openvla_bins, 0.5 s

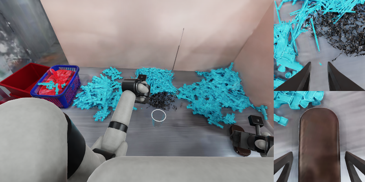R 490 228 635, 14 21 97, 97 18 -17, 81. L 23 44 741, 14 25 96, 98 13 -18, 25. Base. Camera 642, 0 -69 -72

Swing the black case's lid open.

126 127 128 129 125 128 229 128 128 128 128 128 128 70 128 128 128
